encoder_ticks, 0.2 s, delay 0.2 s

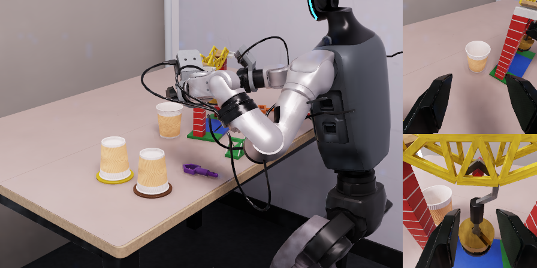R joints -24 -2 14 -35 12 57 -9, 346 -27 130, 92 35 -19, 36 -93 -2, 39. L joints -8 56 39 -30 -47 61 -42, 286 196 170, 75 -56 -34, -60 -80 0, 58. Camera -489 1169 564, 55 -75 -37, -80 -60 1
1770,2024,2212,1647,2188,2695,1943,39,1953,2687,2494,1703,1512,2740,1572,58

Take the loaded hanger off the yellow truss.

1758,2025,2223,1698,2174,2641,1945,0,1953,2687,2494,1703,1512,2740,1572,59
